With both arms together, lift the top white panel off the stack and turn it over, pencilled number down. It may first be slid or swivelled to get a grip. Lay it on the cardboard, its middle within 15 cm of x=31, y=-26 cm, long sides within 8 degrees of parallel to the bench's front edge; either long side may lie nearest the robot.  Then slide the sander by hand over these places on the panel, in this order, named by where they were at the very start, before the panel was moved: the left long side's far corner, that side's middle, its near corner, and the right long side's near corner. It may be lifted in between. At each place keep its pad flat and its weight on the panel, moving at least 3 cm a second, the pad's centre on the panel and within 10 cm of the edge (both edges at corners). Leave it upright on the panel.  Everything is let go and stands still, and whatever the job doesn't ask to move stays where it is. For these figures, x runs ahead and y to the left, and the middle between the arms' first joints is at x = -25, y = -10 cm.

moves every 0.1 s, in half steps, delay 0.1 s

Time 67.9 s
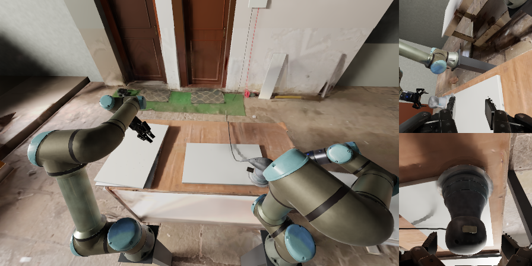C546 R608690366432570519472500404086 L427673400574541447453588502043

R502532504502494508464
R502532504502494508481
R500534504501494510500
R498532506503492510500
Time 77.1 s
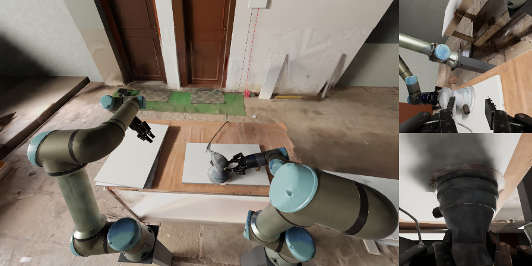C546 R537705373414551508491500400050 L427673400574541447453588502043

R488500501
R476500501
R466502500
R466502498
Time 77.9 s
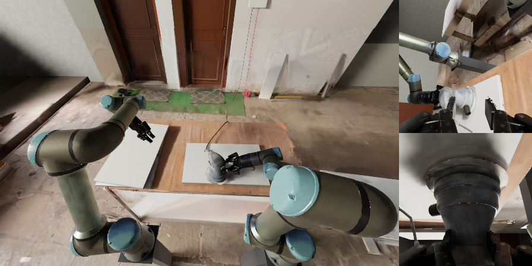C546 R529705374414551508491501400050 L427673400574541447453588502043

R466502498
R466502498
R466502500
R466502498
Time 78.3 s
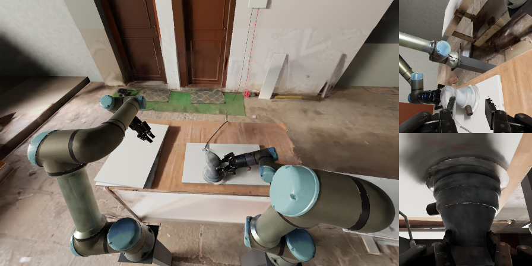C546 R523705374414551508491501400050 L427673400574541447453588502043

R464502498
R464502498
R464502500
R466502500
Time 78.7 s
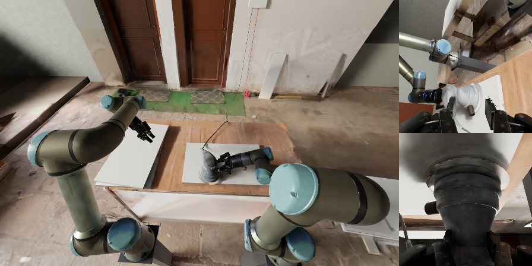C546 R516705374414551508491501400050 L427673400574541447453588502043

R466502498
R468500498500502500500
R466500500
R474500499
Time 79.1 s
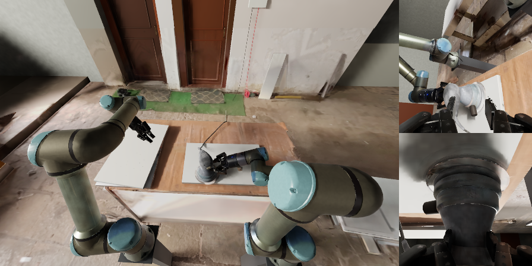C546 R510705374414551509490501401050 L427673400574541447453588502043

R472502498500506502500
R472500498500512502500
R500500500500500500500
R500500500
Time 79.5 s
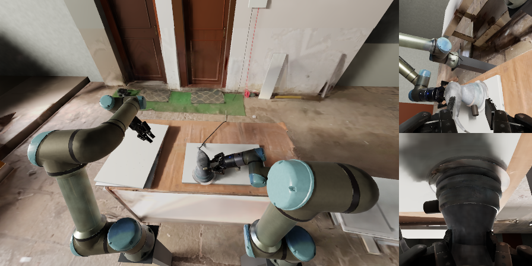C546 R506705374415551512486500401050 L427673400574541447453588502043

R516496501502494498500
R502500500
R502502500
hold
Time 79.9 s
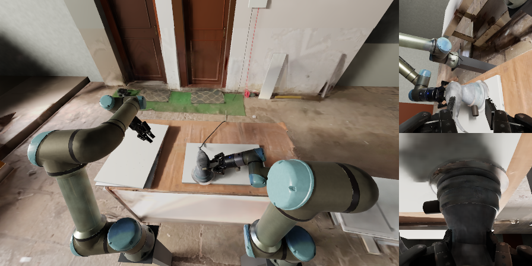C546 R508705374415551510489501401050 L427673400574541447453588502043

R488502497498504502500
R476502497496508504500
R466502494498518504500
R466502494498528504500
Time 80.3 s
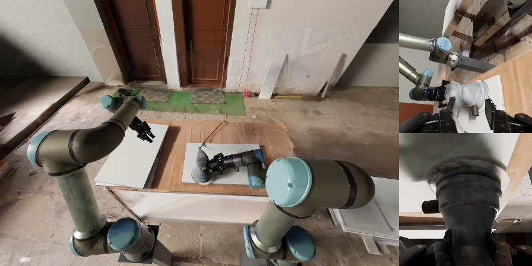C546 R506705374415550513485500401050 L427673400574541447453588502043

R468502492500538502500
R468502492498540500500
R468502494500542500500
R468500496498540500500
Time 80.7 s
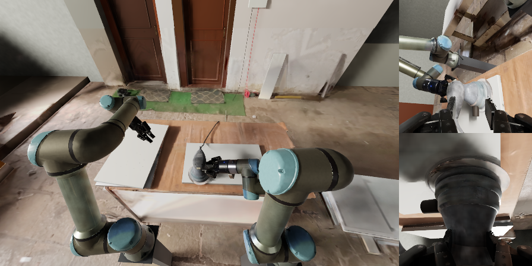C546 R500705373420550534461500408050 L427673400574541447453588502043

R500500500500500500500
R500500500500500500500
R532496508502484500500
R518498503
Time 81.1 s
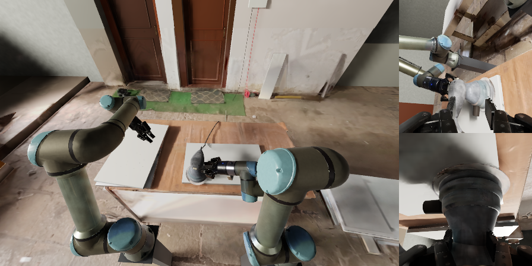C546 R501705373420550532463500407050 L427673400574541447453588502043

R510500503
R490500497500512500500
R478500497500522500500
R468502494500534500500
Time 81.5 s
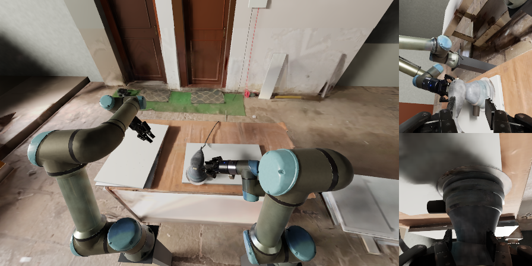C546 R500705374422550537457501410050 L427673400574541447453588502043

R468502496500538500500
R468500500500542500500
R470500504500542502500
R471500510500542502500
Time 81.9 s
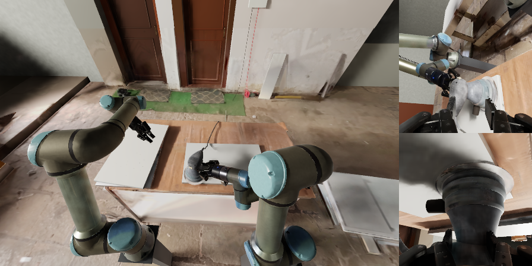C546 R495705373433550555436501423050 L427673400574541447453588502043

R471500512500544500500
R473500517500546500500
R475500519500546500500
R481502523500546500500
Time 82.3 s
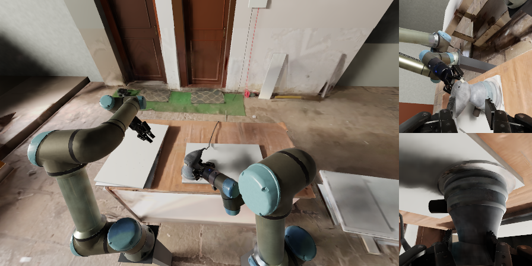C546 R490705376451550572417500444050 L427673400574541447453588502043

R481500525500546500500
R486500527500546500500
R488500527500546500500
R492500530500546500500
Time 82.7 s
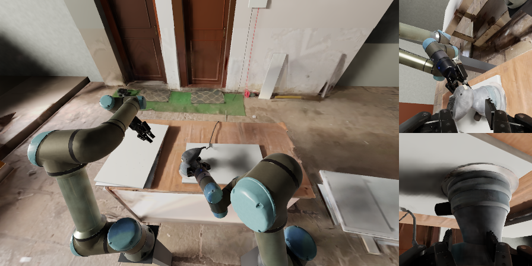C546 R487705381474550583405500470050 L427673400574541447453588502043

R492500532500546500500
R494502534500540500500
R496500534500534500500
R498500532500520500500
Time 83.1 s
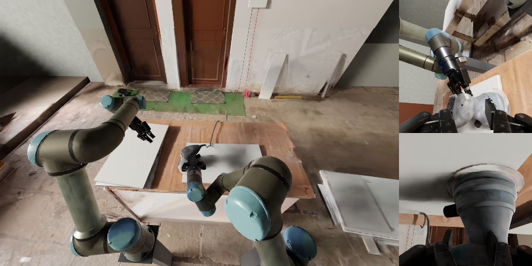C546 R486705386494550586400500493050 L427673400574541447453588502043

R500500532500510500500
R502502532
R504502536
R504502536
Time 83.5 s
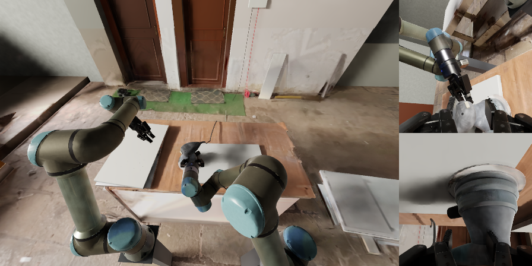C546 R486705391500550587400500499050 L427673400574541447453588502043

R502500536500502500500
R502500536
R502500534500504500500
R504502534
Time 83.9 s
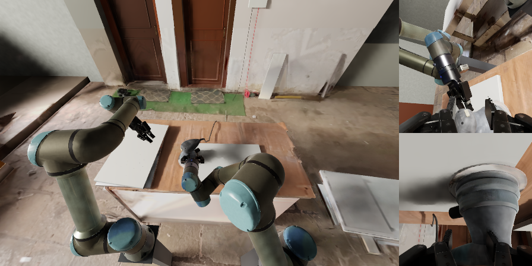C546 R486705398500550587400500500050 L427673400574541447453588502043

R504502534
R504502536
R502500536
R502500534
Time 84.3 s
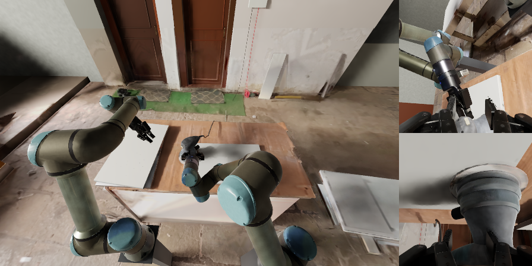C546 R486705403501550587400500501050 L427673400574541447453588502043

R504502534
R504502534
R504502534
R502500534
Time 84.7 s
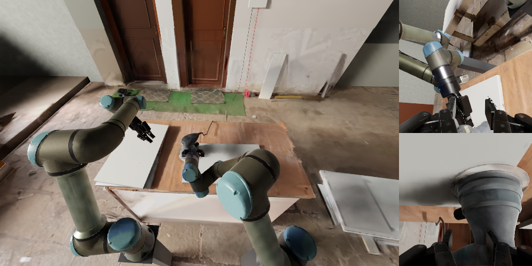C546 R486705409501550587400500501050 L427673400574541447453588502043

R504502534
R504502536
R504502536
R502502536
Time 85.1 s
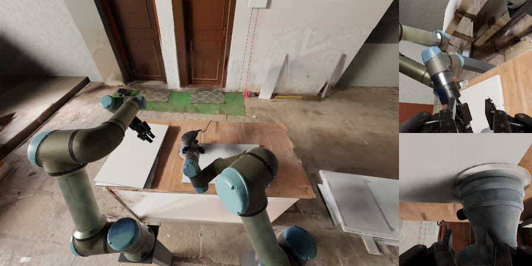C546 R487705415501550587400500501050 L427673400574541447453588502043

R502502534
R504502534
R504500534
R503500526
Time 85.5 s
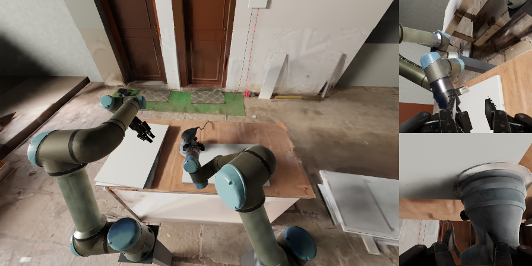C546 R487705422501550587400500501050 L427673400574541447453588502043

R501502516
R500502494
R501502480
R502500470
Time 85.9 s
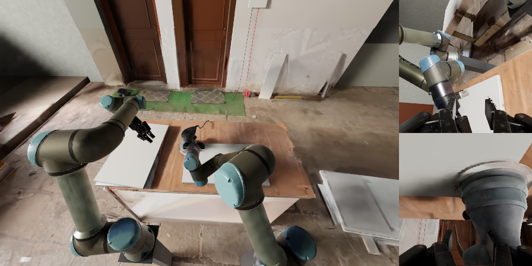C546 R487705422501550587400500501050 L427673400574541447453588502043

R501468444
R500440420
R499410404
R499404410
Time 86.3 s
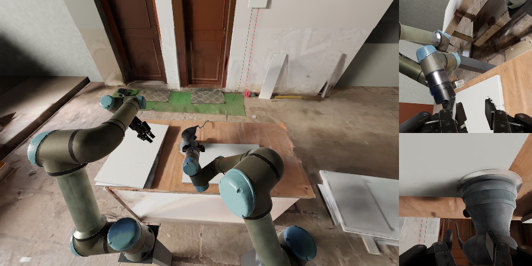C546 R487697410501550587400500501050 L427673400574541447453588502043

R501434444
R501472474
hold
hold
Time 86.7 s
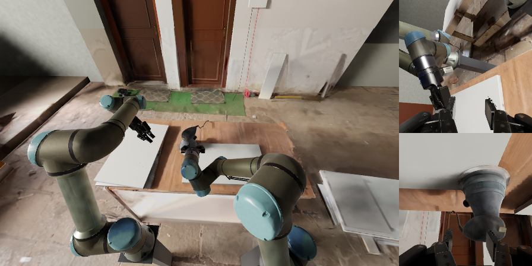C546 R487688403501550587400500501050 L427673400574541447453588502043

hold
hold
hold
hold
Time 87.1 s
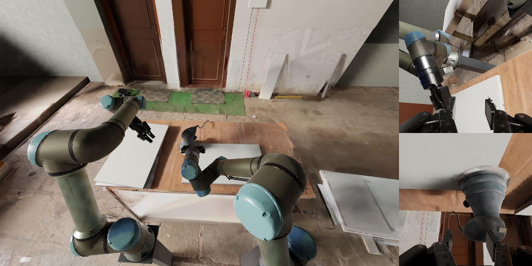C546 R487688403501550587400500501050 L427673400574541447453588502043

hold
hold
hold
hold
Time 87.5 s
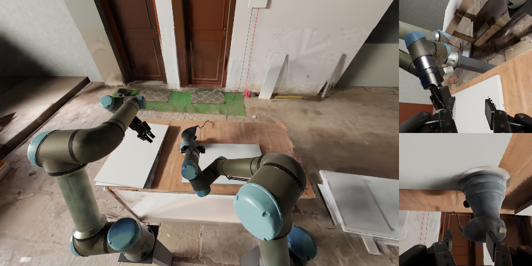C546 R487688403501550587400500501050 L427673400574541447453588502043

hold
hold
hold
hold
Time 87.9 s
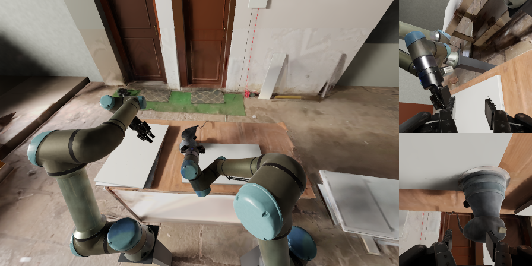C546 R487688403501550587400500501050 L427673400574541447453588502043

done
